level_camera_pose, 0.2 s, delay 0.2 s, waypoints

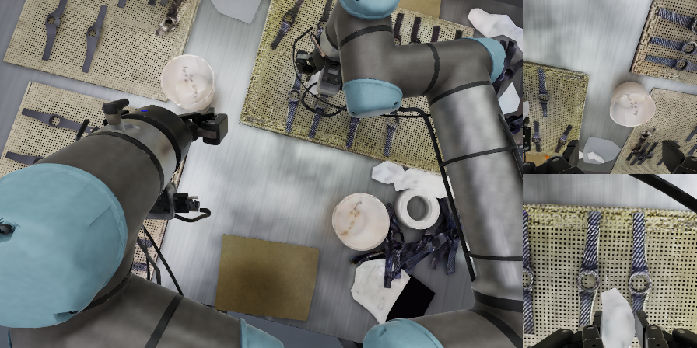R 168 599 307, 2 99 11, -98 0 21, 37. L -109 392 136, 1 84 55, -100 -1 3, 88. Camera 708, 4 99 10, 100 -4 0
R542650327502599511402500521037 L473598284501584555400499503088

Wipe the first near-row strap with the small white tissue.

R542650327502599512402500521000 L500628299504582556400499509088
